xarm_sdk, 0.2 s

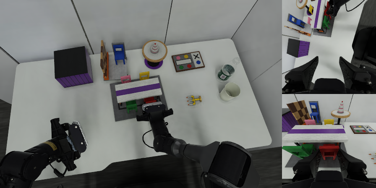R 362 -63 81, 87 7 -50, 9 -100 0, 46. L 224 217 232, 38 -24 -90, -92 -24 -32, 64. Camera 109 12 860, 36 -4 -93, -12 -99 0
right.set_servo_cartesian([362.1, -62.9, 81.3, 179.4, -60.3, 5.4])
right.set_gripper_position(389)
left.set_servo_cartesian([224.0, 216.6, 232.5, -160.1, -17.7, -81.9])
left.set_gripper_position(549)

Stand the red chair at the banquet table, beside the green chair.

right.set_servo_cartesian([362.2, -63.0, 81.2, 179.5, -60.4, 5.3])
right.set_gripper_position(654)
left.set_servo_cartesian([224.0, 216.5, 232.3, -160.1, -17.8, -81.9])
left.set_gripper_position(558)
